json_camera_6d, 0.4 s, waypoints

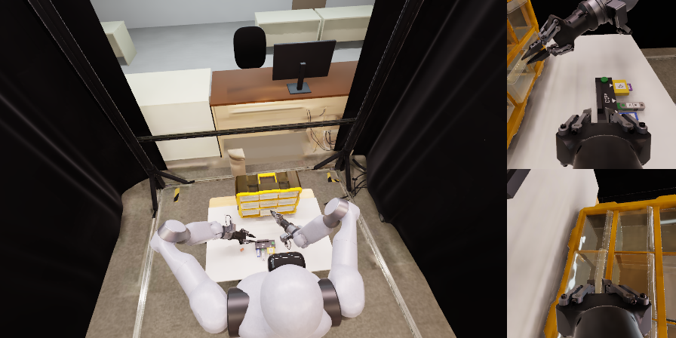R 120 288 1411, -53 -37 76, -23 -80 -55, 14. L 9 447 1334, 78 35 51, 7 77 -63, 27. Camera 1383, -3 -63 -78
{"right": {"position": [0.120, 0.288, 1.411], "rotation": [-0.816, 0.471, -0.335, -0.234, -0.800, -0.553], "gripper": 0.014}, "left": {"position": [0.009, 0.447, 1.334], "rotation": [0.619, -0.528, -0.581, 0.065, 0.772, -0.633], "gripper": 0.027}}

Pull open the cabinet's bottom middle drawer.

{"right": {"position": [0.123, 0.322, 1.384], "rotation": [-0.815, 0.468, -0.341, -0.230, -0.802, -0.551], "gripper": 0.007}, "left": {"position": [0.009, 0.447, 1.334], "rotation": [0.619, -0.528, -0.582, 0.064, 0.772, -0.632], "gripper": 0.027}}
